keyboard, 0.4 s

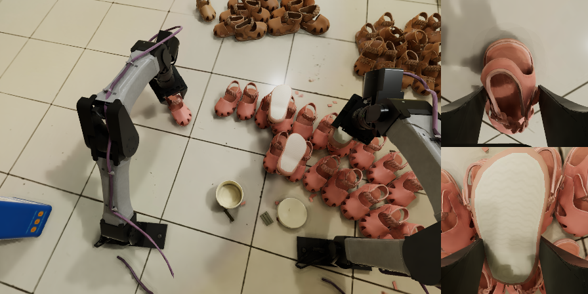R 360 608 269, 27 88 38, 80 2 -60, 57. L -206 674 440, -15 97 22, 86 2 51, 58. Camera 722, -4 94 34, 100 4 0

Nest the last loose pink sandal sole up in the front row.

R> x41 L> a1 x42
